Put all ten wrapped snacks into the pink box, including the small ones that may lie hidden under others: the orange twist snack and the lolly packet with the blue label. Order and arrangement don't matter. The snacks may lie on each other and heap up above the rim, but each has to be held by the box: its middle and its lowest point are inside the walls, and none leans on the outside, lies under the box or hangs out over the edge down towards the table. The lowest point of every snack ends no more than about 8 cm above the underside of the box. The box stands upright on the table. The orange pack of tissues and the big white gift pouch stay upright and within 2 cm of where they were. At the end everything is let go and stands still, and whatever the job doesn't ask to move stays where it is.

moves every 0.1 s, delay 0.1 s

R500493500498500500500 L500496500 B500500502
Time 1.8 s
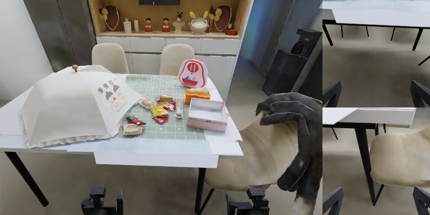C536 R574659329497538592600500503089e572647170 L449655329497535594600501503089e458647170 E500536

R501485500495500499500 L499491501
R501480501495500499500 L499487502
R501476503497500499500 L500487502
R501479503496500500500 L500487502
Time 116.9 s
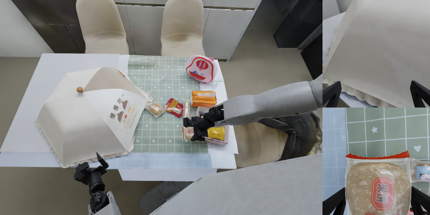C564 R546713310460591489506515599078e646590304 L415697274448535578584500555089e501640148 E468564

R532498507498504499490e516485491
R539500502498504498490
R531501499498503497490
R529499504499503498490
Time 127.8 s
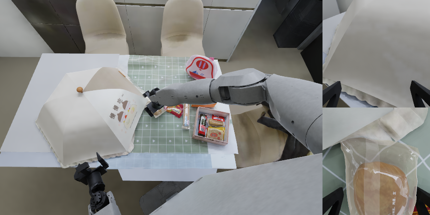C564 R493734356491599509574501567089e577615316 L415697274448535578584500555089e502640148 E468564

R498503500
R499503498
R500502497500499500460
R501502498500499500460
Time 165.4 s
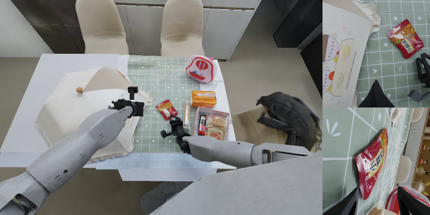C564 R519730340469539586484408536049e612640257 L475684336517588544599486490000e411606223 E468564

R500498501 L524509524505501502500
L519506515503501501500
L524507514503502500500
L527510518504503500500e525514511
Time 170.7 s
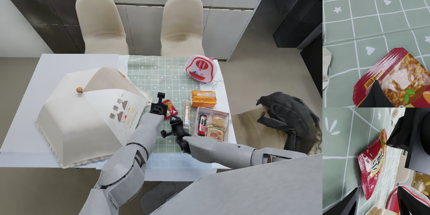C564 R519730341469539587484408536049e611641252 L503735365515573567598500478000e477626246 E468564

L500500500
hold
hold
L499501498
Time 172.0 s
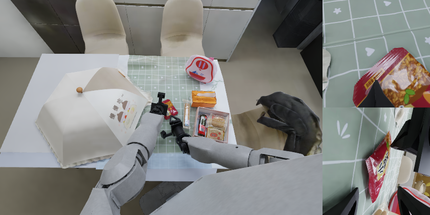C564 R519732341468539586484408536049e609642252 L503735365515572567598500478000e478626247 E468564

R497498511
R498498508
R500500500
R500500500
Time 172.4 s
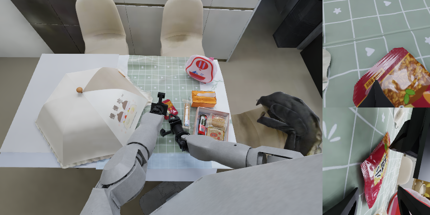C564 R518732343468540586484408536049e607642254 L503735365515572567598500478000e478626247 E468564

hold
R500499502
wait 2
R500498501
R500496501
R499496504
R499498505
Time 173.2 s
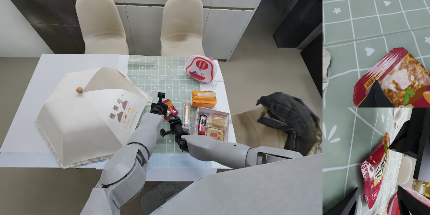C564 R518732343469540586484408536049e607642254 L503735365515573567598500478000e478626247 E468564

R498498507
R497497508
R498496507
R499497506
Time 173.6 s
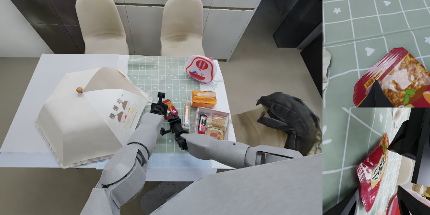C564 R517732345469540586484408537049e607642255 L503735365515573567598500478000e478626247 E468564

R499497504
R499497503
R499497502
R499497502
R499497502
R499497502
R499497502
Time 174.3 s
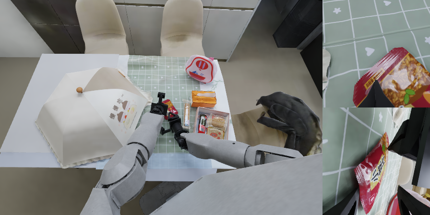C564 R517732346469540586484408537049e606642255 L503735365515573567598500478000e478626247 E468564

R500498501
R500498501
R500498500
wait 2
R500499501500500500460
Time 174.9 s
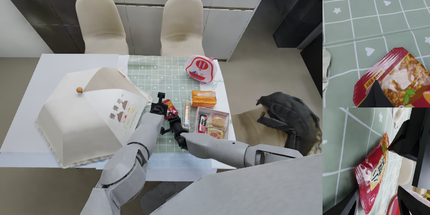C564 R517732346469541586484409537049e606642255 L503735365515573567598500478000e478626247 E468564

R499500501500500500460
R499499502501500500465
R498497504501500501485
R497497504501499501494 L502498499
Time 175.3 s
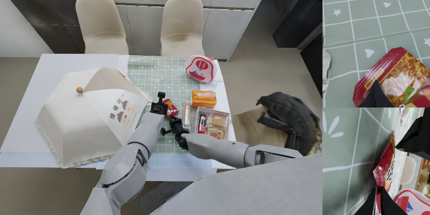C564 R518735345470542585482409539006e606642255 L503734366515572567598500478000e478625247 E468564

R496497504501499501495 L502497499
R496497504 L502496500
R496497504 L502495500
R496496504 L502496501
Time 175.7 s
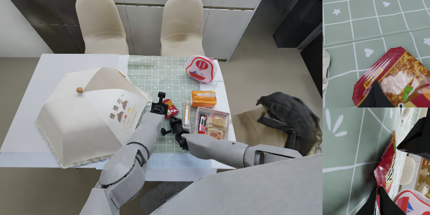C564 R519736345469542586483409538004e606642255 L504734365515573567598500478000e477626247 E468564

R496495504 L501496502
R496495503 L502496502
R496495503 L502496502
R497495503 L501496502
R497496503 L501497502
R498496502 L501497502
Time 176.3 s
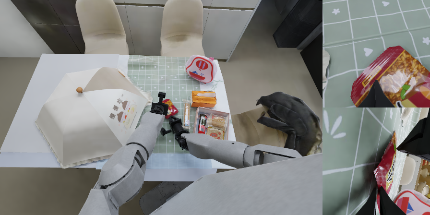C564 R518736345469542585483409538004e605642255 L504734365515573567598500478000e476626246 E468564

R498496501 L501497501
R499497501 L500498501
R499497500 L501498501
R499498500 L500498500
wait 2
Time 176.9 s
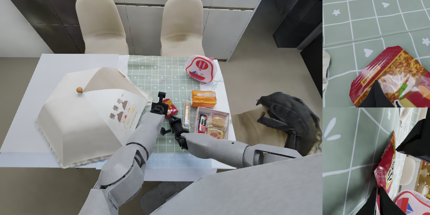C564 R518735346469542585483409538004e605642256 L504734365515573567598500478000e476626246 E468564

L501498501
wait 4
L498484497
L498470495
R502500499 L494459495e446502479
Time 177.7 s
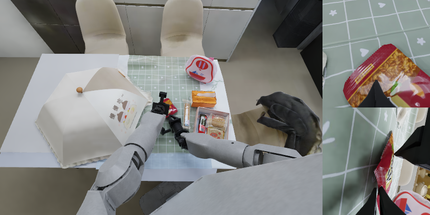C564 R517734347468540586483408536004e605642256 L507732364517574566597499476000e472626245 E468564

R504485496 L479452491e440500474
R505468495 L473446489502498501500
R505454497500506498497 L469451483e443496470
R511475498500506497497 L474465488e460496477
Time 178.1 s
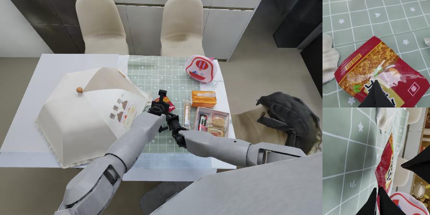C564 R513722347469539587485408536004e609641256 L504716358517574565597499476000e452627235 E468564

R510476497498508497497 L469470481e461495474
R515478490497509496497 L466474479
R517476485499509497497e510498475 L468475478
R522484483498509497497e508499469 L468480480
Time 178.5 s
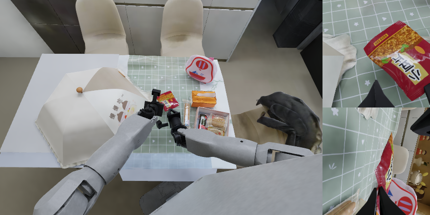C564 R517710347480540590486408538004e614640255 L495705350518573566597499475000e437626226 E468564

R529498476496510497497 L468480481
R525506469496509497497 L469478481
R527506473497509497497e498501454 L469478481
R529504476497509497497e490502443 L468479481e478493470
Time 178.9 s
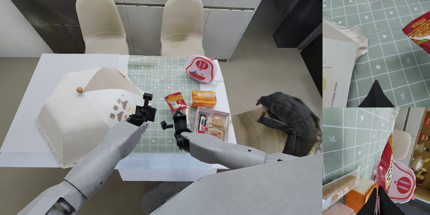C564 R528707342495541591487409540004e616640243 L485699341518574565597499475000e426623216 E468564

R528506471496510497497 L468479481e479493470
R524510465495509498497 L471482479
R525509468496509498497e482496446 L472483477
R529505474497510497497e479495446 L470480480
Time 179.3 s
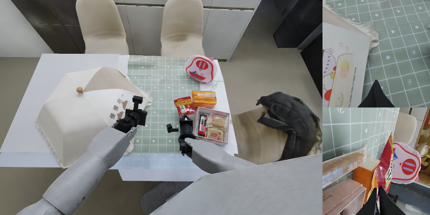C564 R538707335508543590488411543003e612640224 L475691333516573566597500476000e417620205 E468564

R528505472497511497497 L471479480
R524507468496510498497 L470479480
R525506471497509498497 L470478481e483486471
R529504475497510497497e476490459 L470479481e485486471
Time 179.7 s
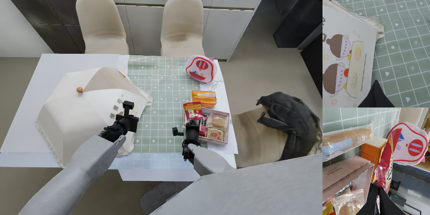C564 R549707327521543588491411546003e604638207 L466685324517574566597499476000e409615195 E468564

R528507474497511497497e471489460 L481488488
R526510472497511498497 L491494497
R519511473497508499497 L496496502
R513507482497505499497e477491477 L500495505
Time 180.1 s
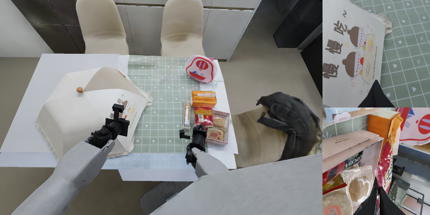C564 R559708319535543583495412548003e595636195 L458682319515574566597500477000e406612188 E468564

R512510490498504499497e473495483 L498496504
R507514491498504499497 L497496502
R497518488497502500497 L498497501
R502514492498502500497e483498496 L499498501
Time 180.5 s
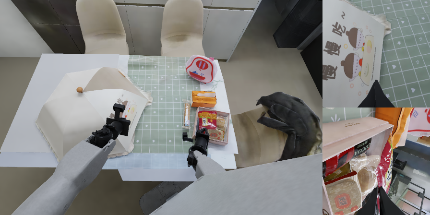C564 R564712316540543581494413549003e588634190 L458682319515574566597500477000e406612188 E468564

R503510496499502500497e485499497 L499498501
R502506497e499500502 L499498500e500499499
R497505496
R501506497499501500497
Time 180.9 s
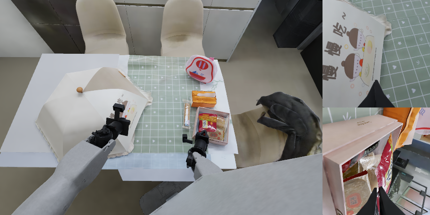C564 R564716314542544580495413550003e584634189 L458681319515574566597500477000e406612188 E468564

R506505498e503500503 Le500499500
R504506497499502500497
R503508496
R502507495
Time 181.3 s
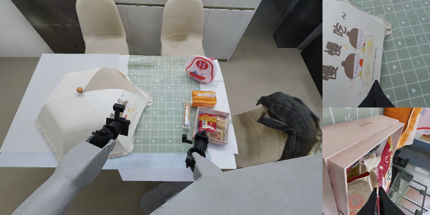C564 R565717315542543580495413549003e584635190 L458681319515574566597500477000e406612188 E468564

R503504496
R503503496
R502503496
R502503496
R502503497
R502502497
R501502497
R501501498
R500501499
R500501499499501500514
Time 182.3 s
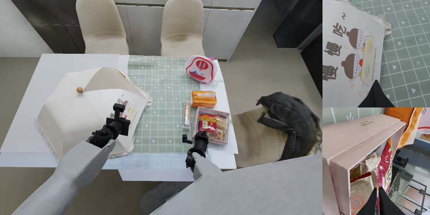C564 R565718314543542580495413549003e584635191 L458681319515573566597500477000e406612188 E468564

R500500499499501500510
R500499499500500500506
R500495502
R500496502
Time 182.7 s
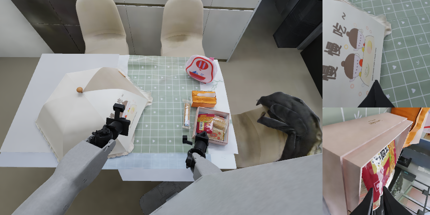C564 R566719313544545578496414551012e584635191 L458681319515573566597500477000e406612188 E468564

R499497501
R495494494500492500500
R491490488500484500500
R495475491499485500500
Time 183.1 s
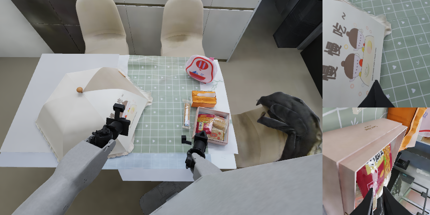C564 R561717313537544582494413549012e587634190 L458681319515573566597500477000e406612188 E468564

R509465496496492499500
R504468508494490501500e530488493
R496477514492485503500e527492500
R493489515490485503540
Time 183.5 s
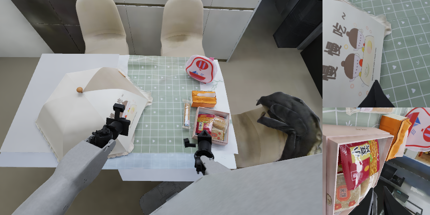C564 R562708313522551583486418555012e602630187 L458681319515573566597500477000e406612188 E468564

R490495515491484502540
R495498518492483501533
R495501519492483501514
R494502519493483501505
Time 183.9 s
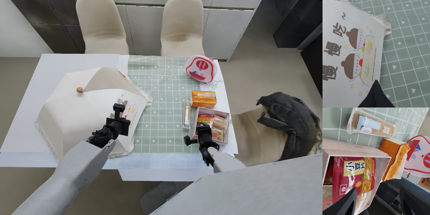C564 R558707318501564577476426562056e613630194 L458681319515573566597500477000e406612188 E468564

R493501520493482500500
R493501521493482499500
R494501522494482498500
R493501522494483497500
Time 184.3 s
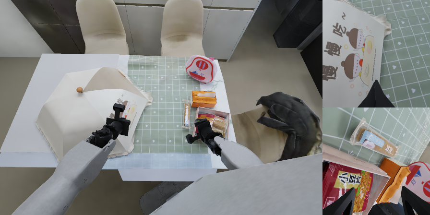C564 R554709324482572567460433563059e625630207 L458681319515573566597500477000e406612188 E468564

R493503520494483496500
R492502520494483495500
R492502519494482495500
R493501520494483494500
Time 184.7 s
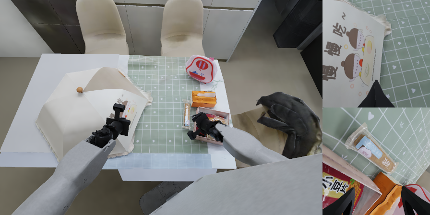C564 R551712330471580553442442557059e631630223 L458681319515573566597500477000e406612188 E468564

R494502521494484492500
R492501520495484492500
R492500521495484492500
R494500521494485491500
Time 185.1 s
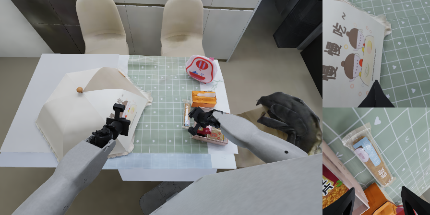C564 R548714336469588537424454546059e634631239 L458681319515573566597500477000e406612188 E468564

R494500521494485490500
R493500521495486490500
R493501520494486490500
R494502519493487490500
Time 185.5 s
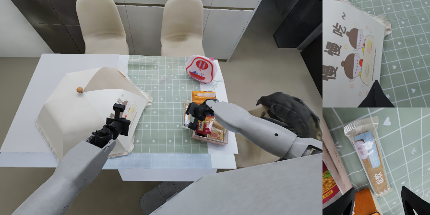C564 R546716341476595522410470531059e631631255 L458681319515573566597500477000e406612188 E468564

R494503519494487490500
R494504518494487490500
R495505515493488490500
R496502512496493494500
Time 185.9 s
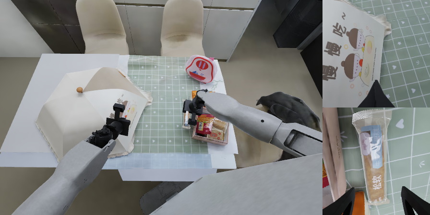C564 R544720345488599507402488515059e624632268 L458681319515573566597500477000e406612188 E468564

R496502509498497497500
R498504504498497497500
R499507500497497496500
R498507500498497497500e495497512
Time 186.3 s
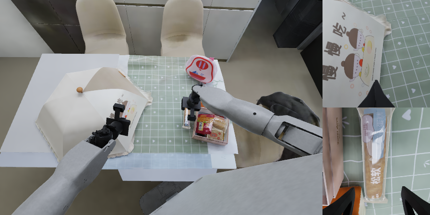C564 R544721349494600503401494509059e619632274 L458681319515573566597500477000e406612188 E468564

R498506501498497497500e496495513
R499503505498497497500
R501499509
R500498506
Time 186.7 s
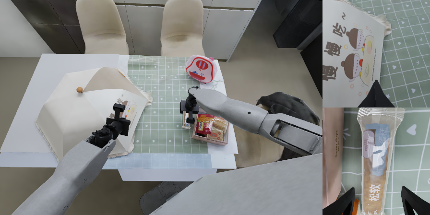C564 R543725347498600499400498505059e617632277 L458681319515573566597500477000e406612188 E468564

R500498501
hold
hold
R501508500500501500500
R502515500500502500500
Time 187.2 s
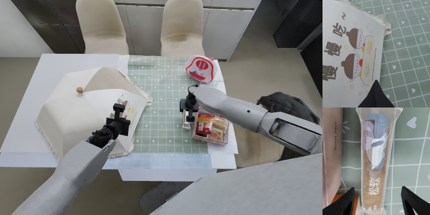C564 R543725348499600499400499505059e616632278 L458681319515573566597500477000e406612188 E468564

R503517500500503500500
R498512499
R497509500
R498506502500501500500e498497506
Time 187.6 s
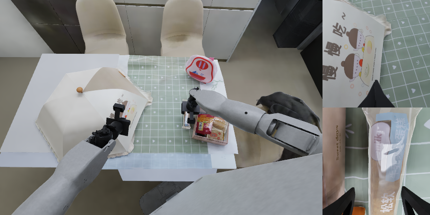C564 R545732348499600499400500508059e615633277 L458681319515573566597500477000e406612188 E468564

R500503502e500496506
R499502503
R501503505
R500504504
